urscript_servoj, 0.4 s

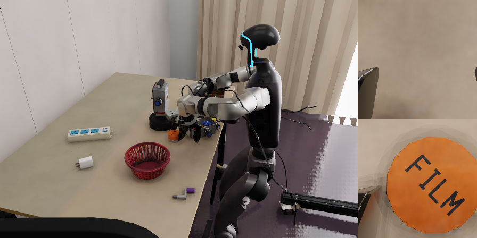R joints -84 -1 66 45 83 56 -15, 325 105 23, 32 33 -89, 74 -68 1, 65. L joints -83 92 -82 -14 -21 -2 -70, 226 203 97, -2 -22 -98, -91 40 -7, 69. Camera -97 1120 756, 32 -80 -51, -93 -37 0
servoj([-1.4732, -0.0183, 1.1442, 0.7937, 1.4443, 0.9819, -0.2563]) # right
rq_move(52) # right
servoj([-1.4466, 1.6052, -1.4346, -0.2494, -0.3613, -0.0296, -1.2144]) # left
rq_move(41) # left

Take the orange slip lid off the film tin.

servoj([-1.4838, -0.2491, 0.9823, 0.4568, 1.6583, 1.1783, -0.4826]) # right
rq_move(50) # right
servoj([-1.4482, 1.5920, -1.4344, -0.2415, -0.3646, -0.0173, -1.2140]) # left
rq_move(43) # left
